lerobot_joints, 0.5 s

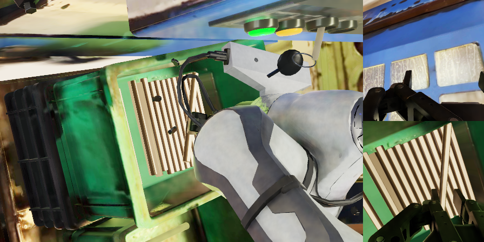R joints -38 17 9 -122 -16 150 154, 546 -523 154, 15 -18 -97, 13 -97 20, 26. L joints 1 -63 9 -161 5 127 4, 352 264 409, 49 -2 -87, 0 100 -3, 88. Camera 292 91 817, 28 -63 -73, 16 -71 68
{"right_j1.pos": -37.5, "right_j2.pos": 17.1, "right_j3.pos": 8.7, "right_j4.pos": -121.5, "right_j5.pos": -16.0, "right_j6.pos": 150.2, "right_j7.pos": 154.4, "right_grip.pos": 29, "left_j1.pos": 0.9, "left_j2.pos": -63.4, "left_j3.pos": 9.2, "left_j4.pos": -160.5, "left_j5.pos": 4.8, "left_j6.pos": 127.0, "left_j7.pos": 3.6, "left_grip.pos": 99}

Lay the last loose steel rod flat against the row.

{"right_j1.pos": -36.1, "right_j2.pos": 19.0, "right_j3.pos": 7.6, "right_j4.pos": -119.9, "right_j5.pos": -17.3, "right_j6.pos": 150.0, "right_j7.pos": 156.2, "right_grip.pos": 30, "left_j1.pos": 0.9, "left_j2.pos": -63.4, "left_j3.pos": 9.2, "left_j4.pos": -160.5, "left_j5.pos": 4.8, "left_j6.pos": 127.0, "left_j7.pos": 3.6, "left_grip.pos": 100}
